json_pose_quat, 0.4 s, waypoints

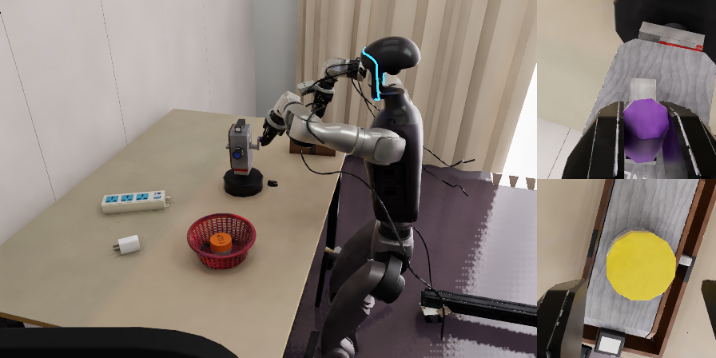R 297 -310 140, 23 12 -97, 45 -89 0, 53. L 368 -1 166, 52 -17 -84, -18 94 -29, 17. Camera -97 1120 756, 32 -80 -51, -93 -37 0
{"right": {"position": [0.297, -0.310, 0.140], "rotation": [0.032, -0.965, -0.228, -0.126], "gripper": 0.053}, "left": {"position": [0.368, -0.001, 0.166], "rotation": [0.256, -0.126, 0.951, -0.121], "gripper": 0.017}}

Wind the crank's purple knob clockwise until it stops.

{"right": {"rotation": [0.031, -0.965, -0.227, -0.126], "gripper": 0.054}, "left": {"position": [0.372, -0.014, 0.168], "rotation": [0.263, -0.128, 0.948, -0.125], "gripper": 0.000}}
